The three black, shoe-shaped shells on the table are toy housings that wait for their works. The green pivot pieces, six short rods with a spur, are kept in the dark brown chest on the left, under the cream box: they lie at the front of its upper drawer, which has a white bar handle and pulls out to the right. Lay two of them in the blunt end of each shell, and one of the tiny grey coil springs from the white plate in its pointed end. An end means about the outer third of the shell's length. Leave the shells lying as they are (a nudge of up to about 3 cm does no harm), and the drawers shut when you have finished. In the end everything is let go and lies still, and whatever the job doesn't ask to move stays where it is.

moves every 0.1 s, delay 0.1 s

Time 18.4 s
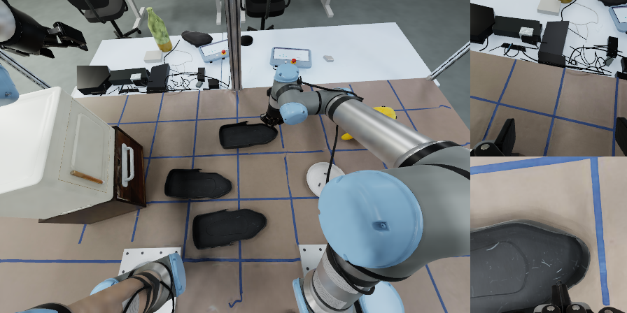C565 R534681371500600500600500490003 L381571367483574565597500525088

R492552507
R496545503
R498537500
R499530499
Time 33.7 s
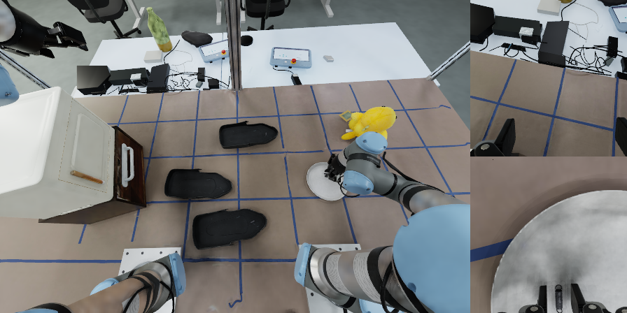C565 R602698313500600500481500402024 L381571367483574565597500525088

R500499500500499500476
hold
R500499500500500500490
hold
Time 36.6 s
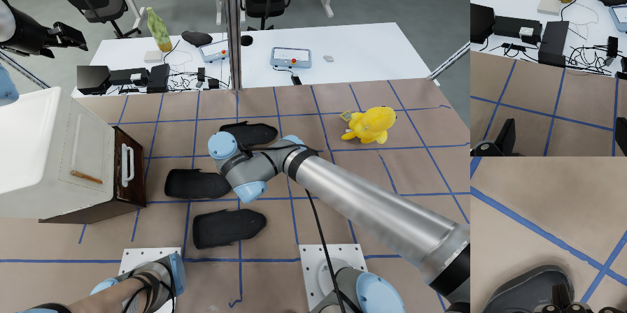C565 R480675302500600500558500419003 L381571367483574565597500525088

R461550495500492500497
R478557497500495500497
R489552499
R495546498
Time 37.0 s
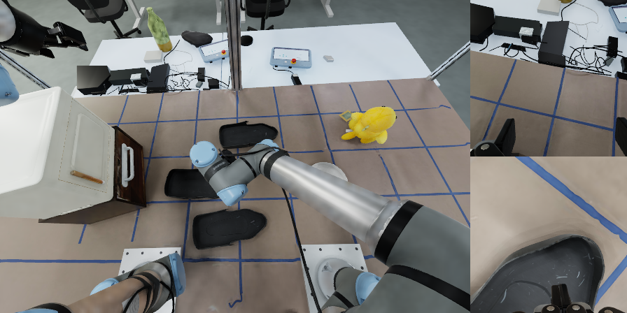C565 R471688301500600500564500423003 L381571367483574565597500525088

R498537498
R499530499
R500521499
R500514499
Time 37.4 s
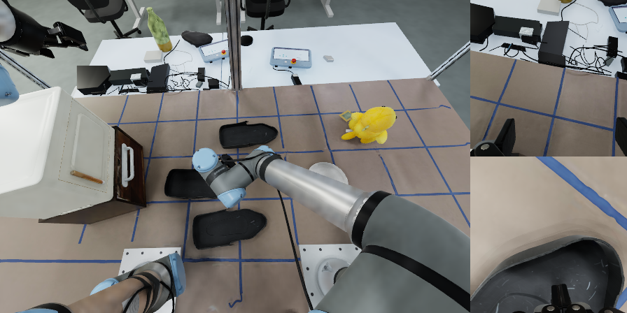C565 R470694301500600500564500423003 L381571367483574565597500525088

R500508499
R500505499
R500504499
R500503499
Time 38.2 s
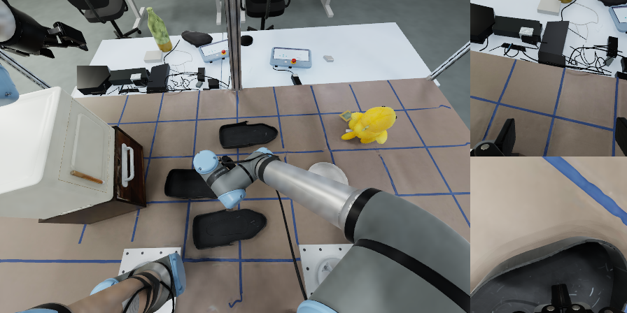C565 R470697300500600499564500423003 L381571367483574565597500525088

hold
R500499500500500500521
R500498500500500500521
R500481500500500500521
R500464500501500500521
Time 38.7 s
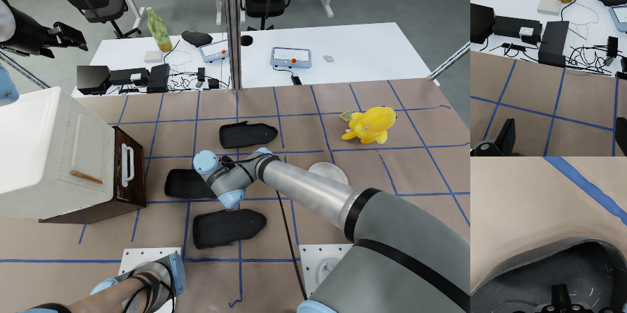C565 R471697300500600499564499423015 L381571367483574565597500525088

R493438503502498503509
R486417506503495506500
R468419512504488513516
R452427517506481519516
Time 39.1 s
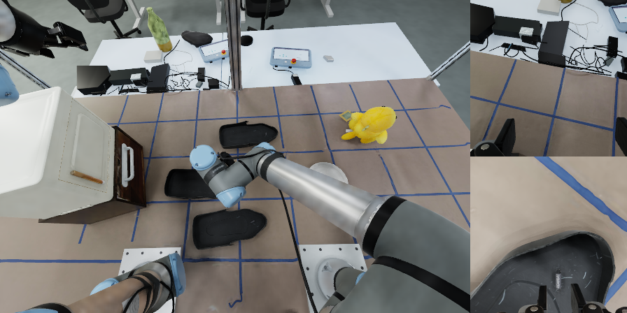C565 R469682301497600501566502425024 L381571367483574565597500525088

R440442521507475525516
R432455524509472528516
R427464526510470530500
R425469527510470531500
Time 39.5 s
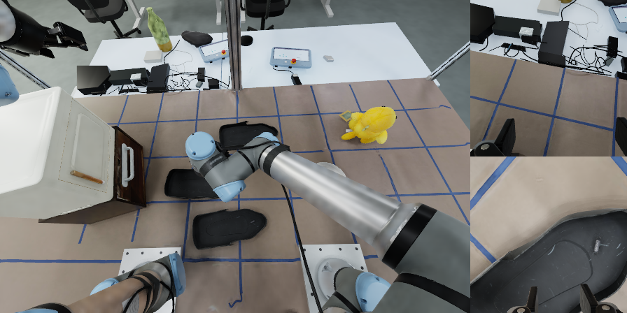C565 R454669306476597504578521441040 L381571367483574565597500525088

R425473527510469531500
R425474527510469532500
R425474527510469532500
R425474526510469532500
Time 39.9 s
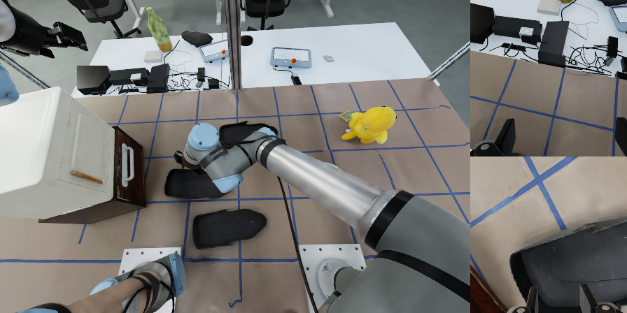C565 R436663312451587501581546464040 L381571367483574565597500525088

R425474526510470532500
R425474526510470531500
R426474525510470531500
R426475525510469531500
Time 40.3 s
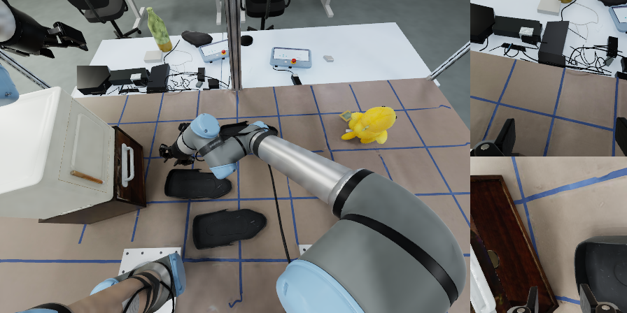C565 R417656318431572493572569489040 L381571367483574565597500525088

R427482520509472528500
R428489516508476525500
R432501507506482519500
R435511499504488513500
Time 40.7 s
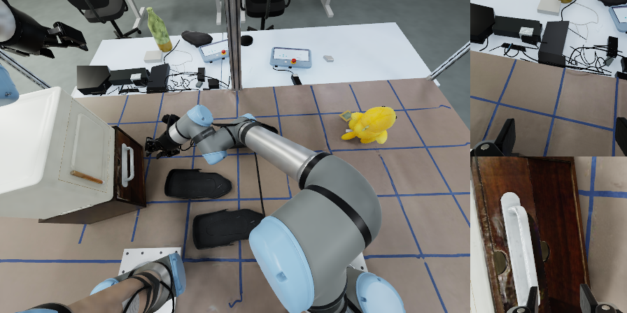C565 R400652323419555480555583509040 L381571367483574565597500525088

R440520493502493508500
R443526489501496504500
R453525488500498502500
R461522489
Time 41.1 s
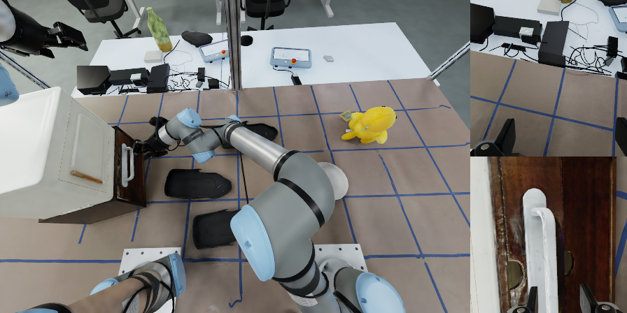C565 R385657321417551476549586513040 L381571367483574565597500525088

R470518492
R475514493
R483510496
R489506497
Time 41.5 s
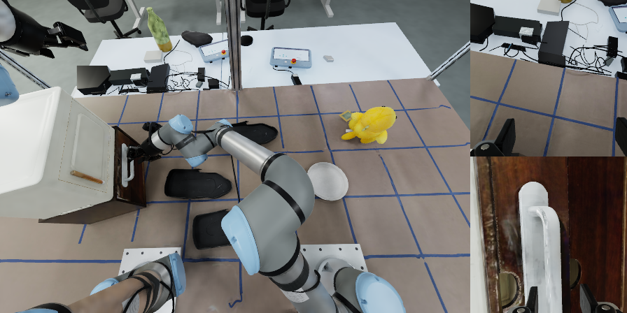C565 R378662319417550476549586513040 L381571367483574565597500525088

R494503499
R497502500
hold
hold
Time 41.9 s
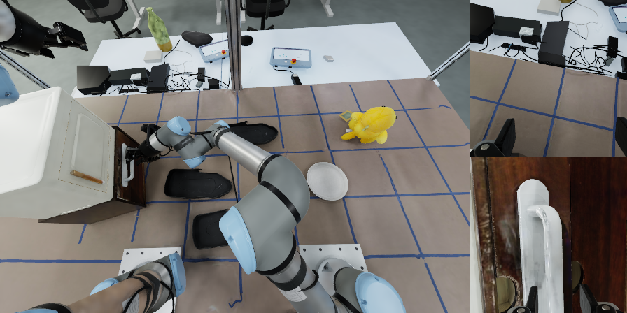C565 R377662319417550476548586513040 L381571367483574565597500525088

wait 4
R499498500
R498497499
R498497499
R498498499
R499499499500500500460
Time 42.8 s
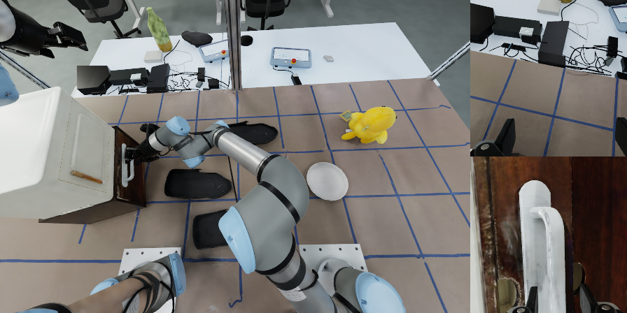C565 R376662319417550476548586513040 L381571367483574565597500525088

R499500499500500500460
R499500499500500500460
R500500500
R500500500500500500474
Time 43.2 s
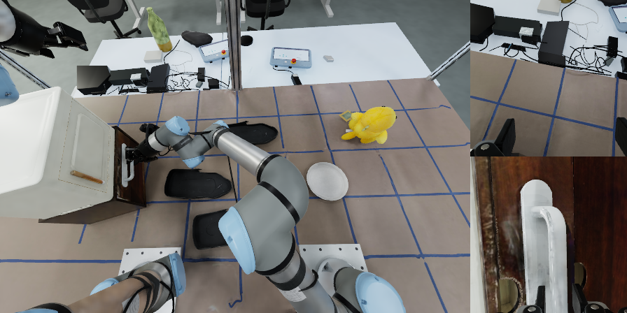C565 R376662319417550476548587514015 L381571367483574565597500525088

R500500500500500500485
R514500504500500500485
R528500508500500500485
R547500514
R561500518
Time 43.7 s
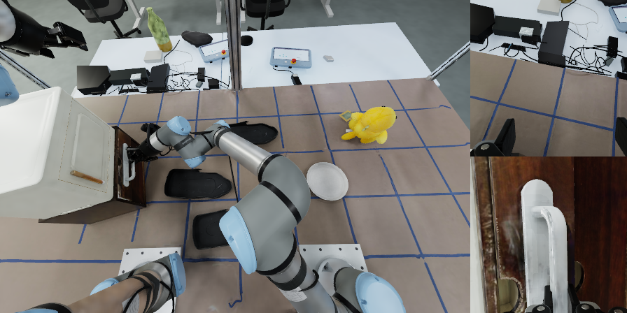C565 R381662320417550476548587514015 L381571367483574565597500525088

R570501521
R575501522
R573501522
R570501521
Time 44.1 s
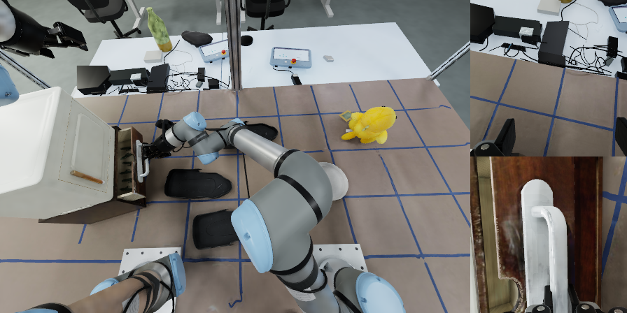C565 R396662325417550476548587514015 L381571367483574565597500525088

R558500518
R546501514
R531500510
R520500506
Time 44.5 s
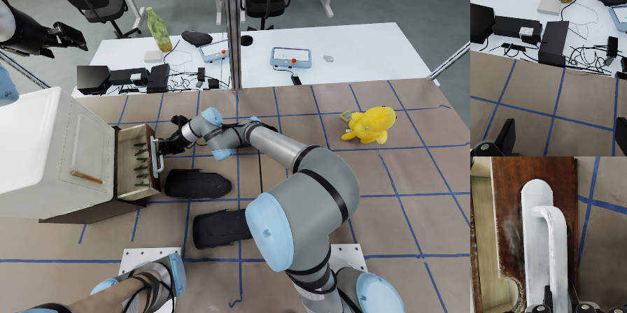C565 R409662329417550476548587514015 L381571367483574565597500525088

R512500504
R507500502
R504500502
R503500501
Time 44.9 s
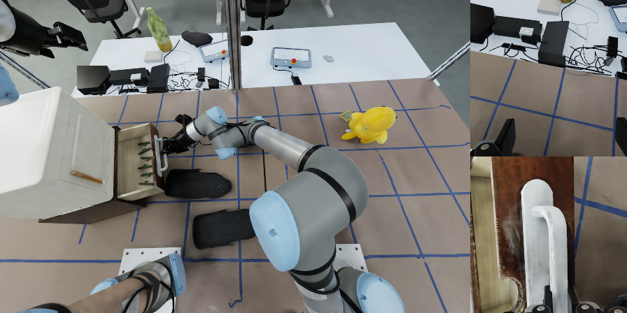C565 R411662329417550476548587514015 L381571367483574565597500525088

R502500501
R502500501
R502500501500500500524
R503500501500500500524
R515492505501500500524
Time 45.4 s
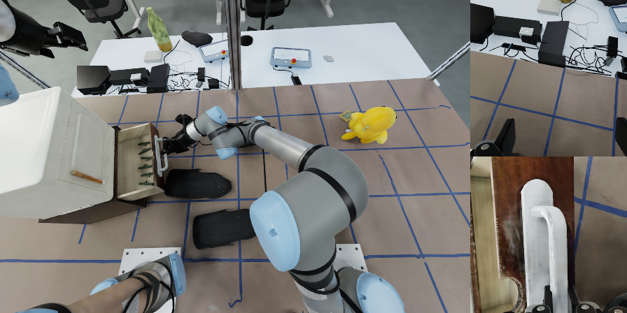C565 R411662329417550476548587514015 L381571367483574565597500525088

R527484508501500500524
R527472508511493499500
R522462506520486497487
R512457502530478496485
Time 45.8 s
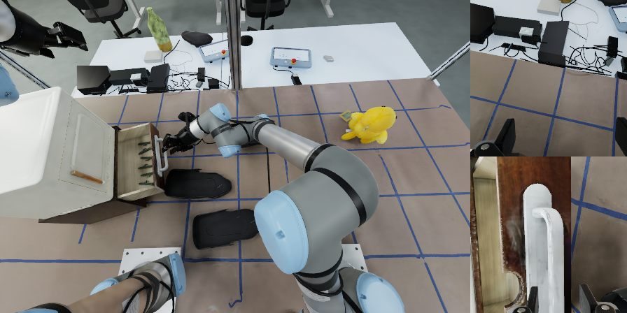C565 R417657331419553475548585522039 L381571367483574565597500525088

R502454500537473495485
R495453497542469494485
R490454496544467494500
R484461495544465494500
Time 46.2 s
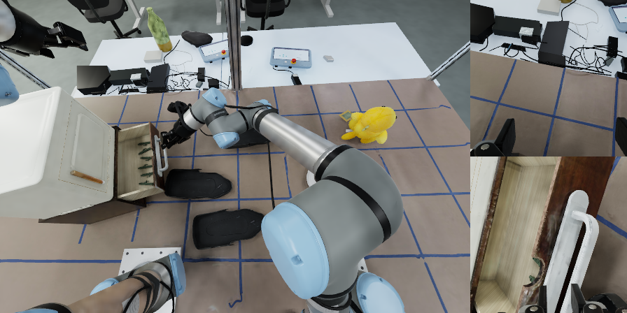C565 R416647331428565476542569559024 L381571367483574565597500525088

R479468494543463493500
R473480493540460493500
R468491492538458492500
R465501492537456491500
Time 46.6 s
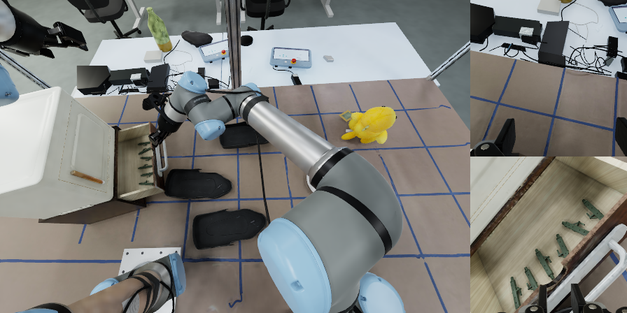C565 R411641330438575479524544586024 L381571367483574565597500525088

R462506491536456491500
R464508492533458491500
R466508492531461492500
R473507494524468493500
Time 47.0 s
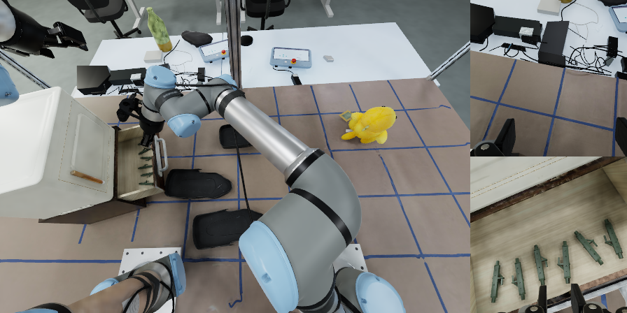C565 R401643328452586484489513599024 L381571367483574565597500525088

R479505495519475495500
R486503497512484497500
R492502498507491498500
R496501499504495499500
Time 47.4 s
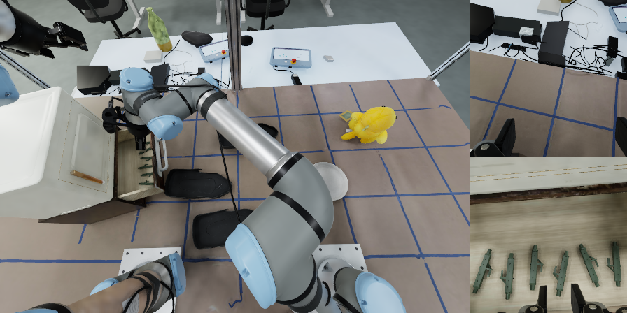C565 R397644327457590487474501596024 L381571367483574565597500525088

hold
hold
hold
hold
